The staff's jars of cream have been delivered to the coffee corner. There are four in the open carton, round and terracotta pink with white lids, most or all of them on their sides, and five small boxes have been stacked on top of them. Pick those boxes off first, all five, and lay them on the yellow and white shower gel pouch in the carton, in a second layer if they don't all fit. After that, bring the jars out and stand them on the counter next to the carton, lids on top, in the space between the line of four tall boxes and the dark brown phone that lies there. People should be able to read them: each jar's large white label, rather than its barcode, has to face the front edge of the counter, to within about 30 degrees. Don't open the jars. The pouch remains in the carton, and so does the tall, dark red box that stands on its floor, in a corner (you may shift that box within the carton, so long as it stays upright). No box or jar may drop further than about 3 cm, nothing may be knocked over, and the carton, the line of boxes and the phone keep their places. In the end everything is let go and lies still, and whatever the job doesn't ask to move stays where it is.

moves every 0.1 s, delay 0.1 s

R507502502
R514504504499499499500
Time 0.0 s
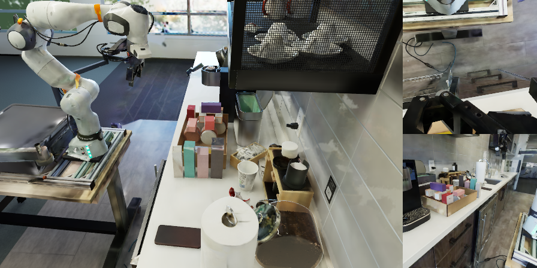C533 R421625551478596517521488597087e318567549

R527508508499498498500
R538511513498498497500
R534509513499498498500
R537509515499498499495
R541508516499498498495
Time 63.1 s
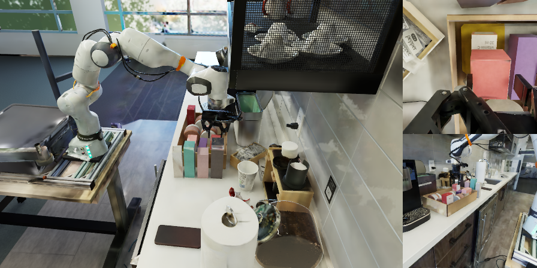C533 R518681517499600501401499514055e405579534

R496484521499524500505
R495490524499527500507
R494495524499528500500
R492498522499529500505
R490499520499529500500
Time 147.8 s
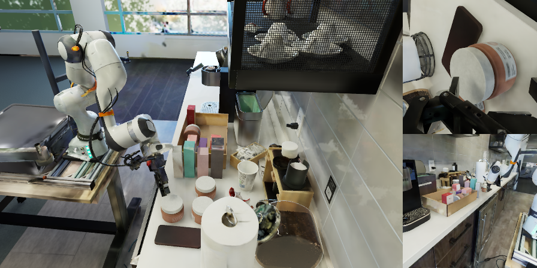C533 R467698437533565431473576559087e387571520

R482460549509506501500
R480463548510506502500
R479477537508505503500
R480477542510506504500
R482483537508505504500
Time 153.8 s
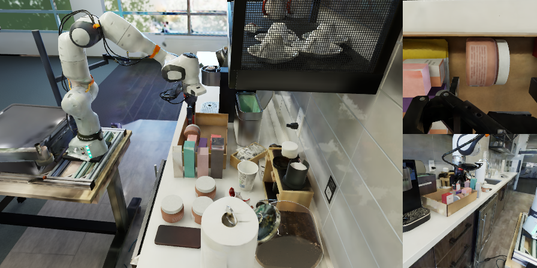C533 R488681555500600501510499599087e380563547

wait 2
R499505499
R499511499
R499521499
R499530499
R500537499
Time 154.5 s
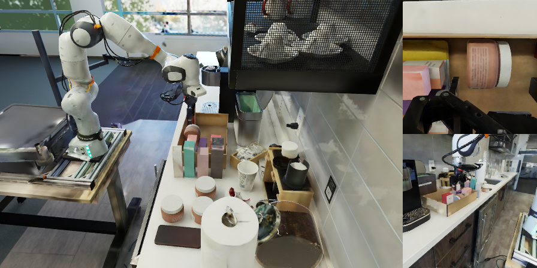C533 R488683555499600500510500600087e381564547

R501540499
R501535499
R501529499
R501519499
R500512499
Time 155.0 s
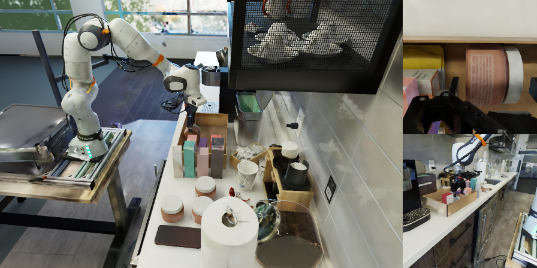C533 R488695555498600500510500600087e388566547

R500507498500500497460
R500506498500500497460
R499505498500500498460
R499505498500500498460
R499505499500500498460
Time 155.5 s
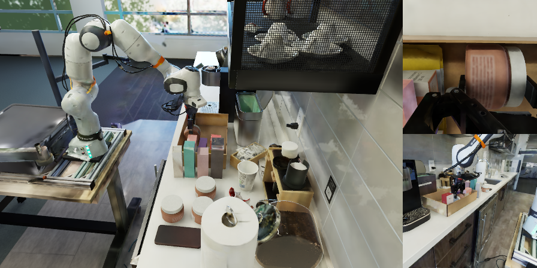C533 R488697555498600500510500600071e389567547

R499505499500500498460
R500497498500500498460
R501490498
R503472497501501498490
R504455495501501497490
R500437485504504496490
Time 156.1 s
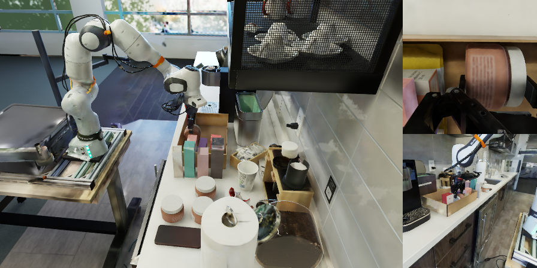C533 R489695555499600500510500600070e387566546

R495425476507506495490
R487424465511509494490
R481427458513509493490
R476432455515510492490
R473436456515510491490
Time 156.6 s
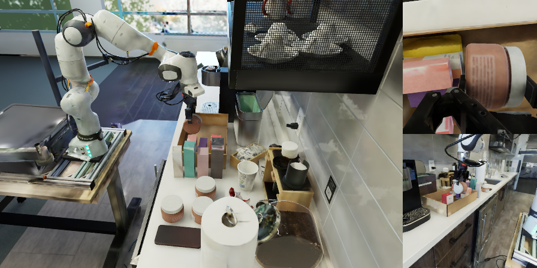C533 R488670541506599509522490597070e373562545

R472439457516510491490
R472441458516510490490
R473444456517511490490
R474448453517511489490
R477458456516510489490
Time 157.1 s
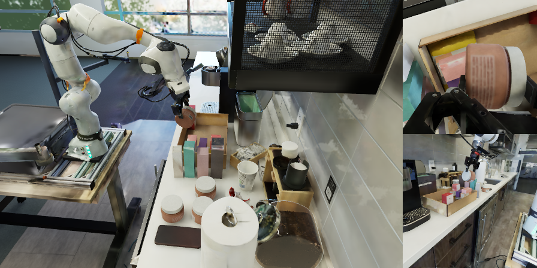C533 R480652523517596524535472589070e358559543

R480467459514509490490
R483473463513508490490
R490481478510505492490
R491486477510505492490
R492488473510505492490
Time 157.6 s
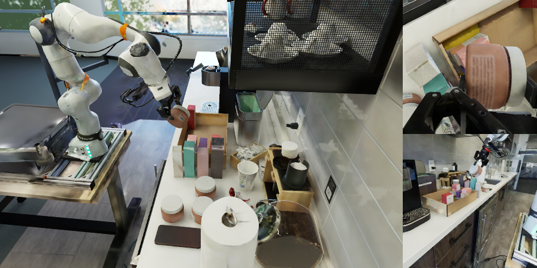C533 R473643506528590534543456579070e351559541

R491490465511507491490
R493491472509505492490
R495496469509505492490
R497501468509505492490
R497505462510506492490
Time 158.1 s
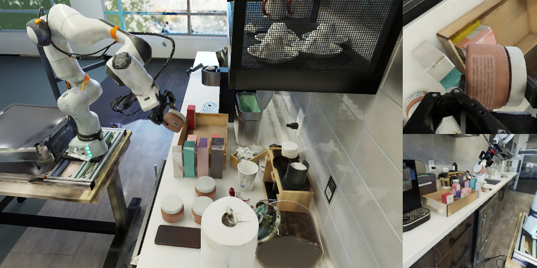C533 R469642495537584540547446570070e351559539

R499503470508504493490
R500505467508504493490
R502506466508505492490
R502509460508506492490
R503506467506504493490
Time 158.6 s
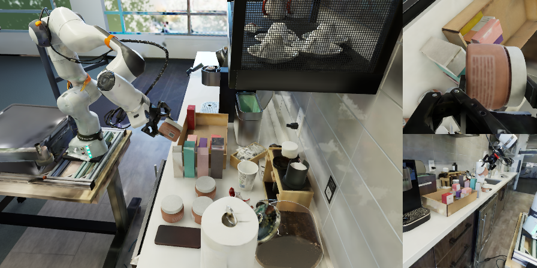C533 R466648483544578545549437560070e356560535

R504509466506504493490
R506512466507505493490
R507516462508506492490
R506512468506504493490
R508517469505504493490
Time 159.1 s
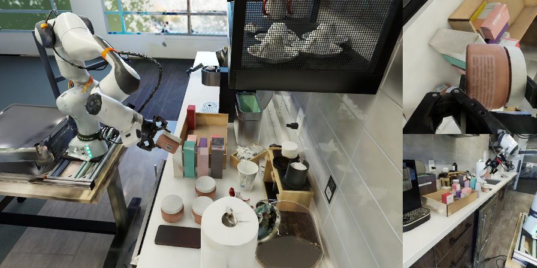C533 R464656472551571548551430550070e365562530

R511521470505504493490
R513526469505505493490
R511519474504503494490
R513523475503503494490
R515525476503503494490
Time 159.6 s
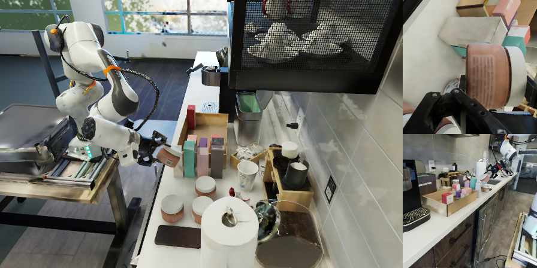C533 R466667464556567549551425543070e377566524

R517529476503503493490
R514521480502502494490
R514525483502502494490
R515528486502502494490
R516527488501502494490
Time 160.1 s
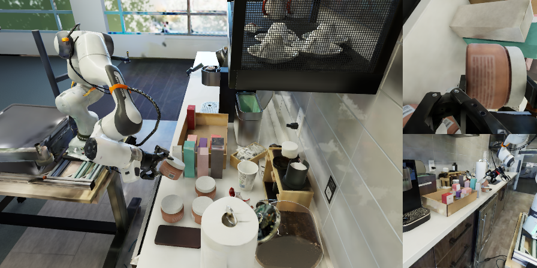C533 R468679459559564550551423538070e387572518

R514528491501501495490
R513524493500501495490
R512519494500501495490
R511514494499501495490
R510509493499501495490
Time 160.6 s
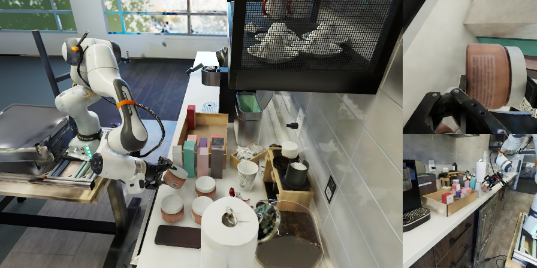C533 R471692459559562551551422537070e394578514

R509504492498502495490
R509502491498502495490
R508501491498502495490
R508502491498502495490
R508504491498502495490
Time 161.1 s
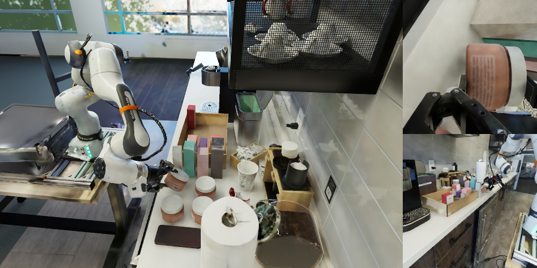C533 R471696460559562552550421537070e396580512

R509505491498502496490
R508503491498502496490
R507502491498502496490
R507502491498502496490
R506502491498502496490
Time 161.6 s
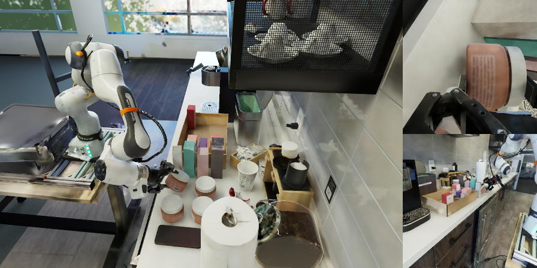C533 R472697460560561552549421537070e397581512

R506502492498502497490
R506502492498502497490
R504501492498502498490
R503501494
R501501496
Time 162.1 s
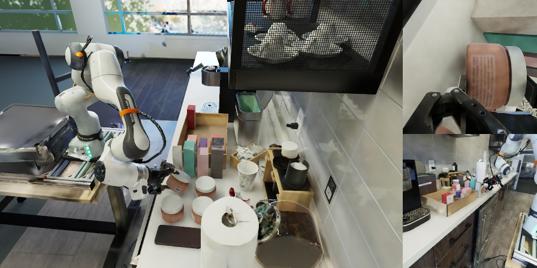C533 R473697458562560550548420537070e397581511

R500501498
hold
hold
hold
R499501500500500500517
R499501500500500500517
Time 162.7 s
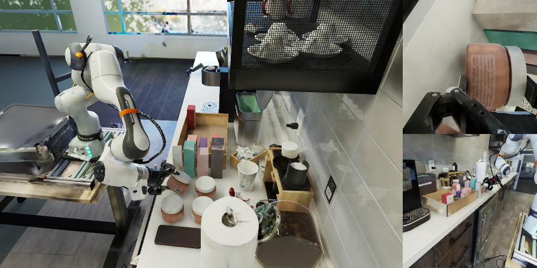C533 R474697458563560550547420537070e397581511

R499501500500500500517
R500500501500500500511
R500498503
R501496503
R501496503
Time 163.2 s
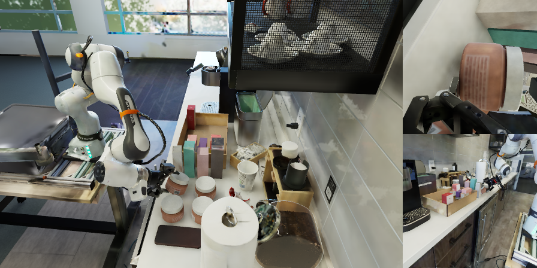C533 R473698457562561549548421537087e397581511

R501496503
R501496503
R500496502
R500496502
R500496502
R497502500
R494508498
R488510493
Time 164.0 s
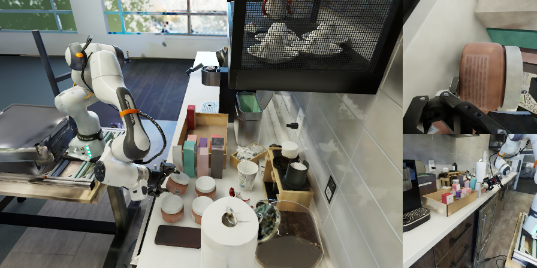C533 R474698457563561549548421538087e397581510

R483512489
R478511485
R475510483
R478507487499499503500
R482505491497499507500
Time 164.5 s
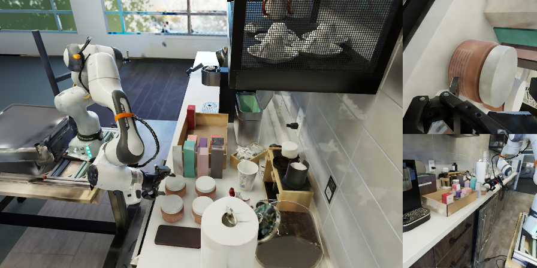C533 R469699453564560548547420537087e396582509

R488502499493498513500
R493498505489498517500
R497494510485499522500
R498490514483500524500
R496488516483501524500
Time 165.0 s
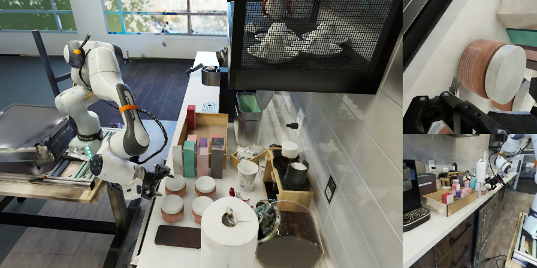C533 R467699452553573542557432546087e395579514

R494487516482501524500
R491488514482502523500
R491488512482502523500
R491488511482502523500
R492488510482502522500
